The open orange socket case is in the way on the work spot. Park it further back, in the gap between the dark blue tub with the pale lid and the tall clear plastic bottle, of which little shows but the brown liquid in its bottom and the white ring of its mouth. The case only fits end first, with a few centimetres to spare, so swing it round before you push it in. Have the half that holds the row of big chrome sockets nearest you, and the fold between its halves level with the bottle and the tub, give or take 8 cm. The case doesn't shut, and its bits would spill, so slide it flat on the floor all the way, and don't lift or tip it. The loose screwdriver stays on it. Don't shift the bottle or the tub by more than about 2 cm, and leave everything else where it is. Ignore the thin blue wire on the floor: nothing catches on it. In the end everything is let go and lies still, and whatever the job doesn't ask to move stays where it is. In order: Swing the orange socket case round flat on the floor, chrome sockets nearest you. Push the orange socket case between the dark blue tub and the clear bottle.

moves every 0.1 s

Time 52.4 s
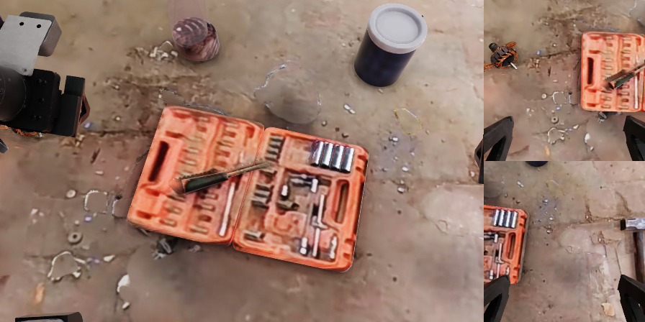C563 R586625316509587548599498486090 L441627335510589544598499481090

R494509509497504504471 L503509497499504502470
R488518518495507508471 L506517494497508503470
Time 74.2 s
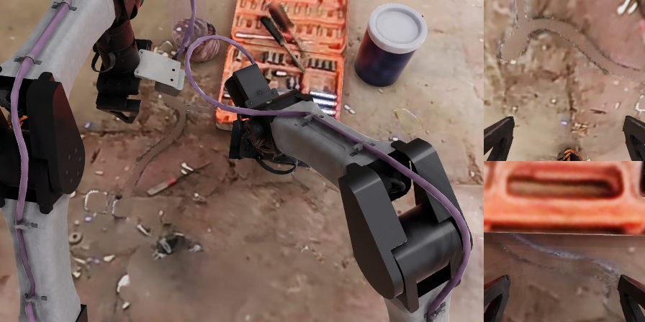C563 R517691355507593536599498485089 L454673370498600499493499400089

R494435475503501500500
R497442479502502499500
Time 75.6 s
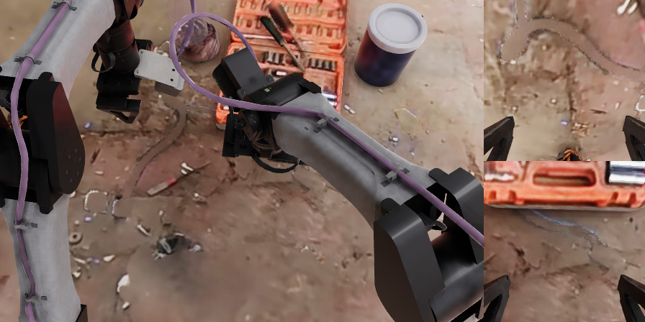C563 R516675347509593535599497485089 L454673370498600499493499400089

hold
R499498501
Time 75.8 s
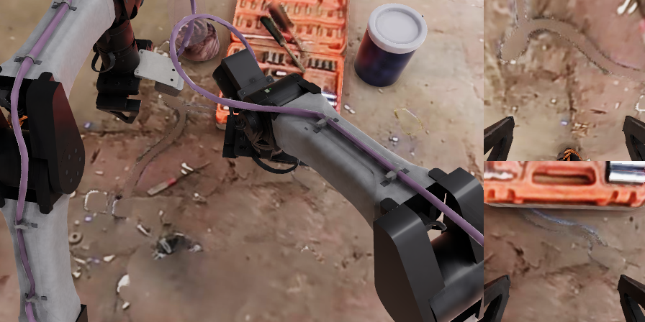C563 R516675347509593534599497485089 L454673370498600499493499400089

R499498501
R499498501
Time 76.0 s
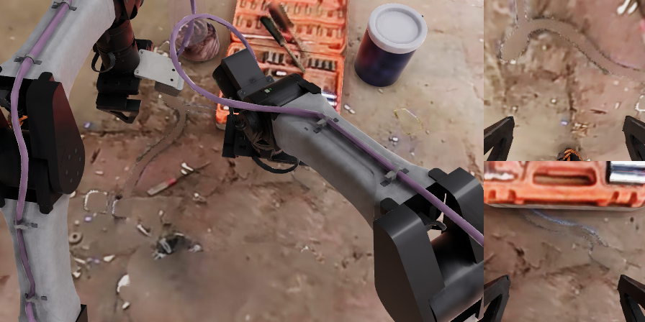C563 R515675347508593535599497485089 L454673370498600499493499400089

R500498500
R500498501
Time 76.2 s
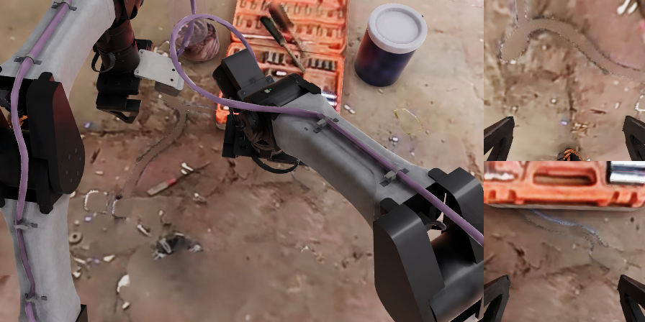C563 R515675347508593535599497485089 L454673370498600499493499400089

R500498500
R499497500
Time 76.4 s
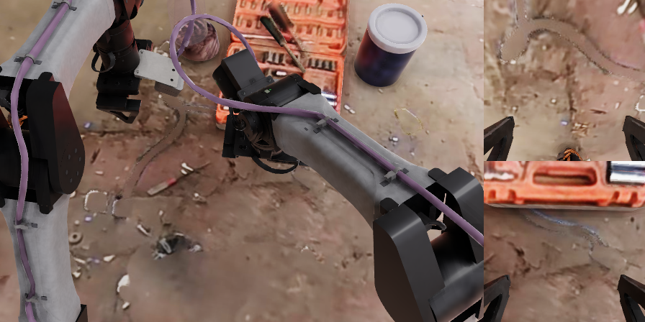C563 R515675347508593535599497485089 L454673370498600499493499400089

R500497500
R500497500
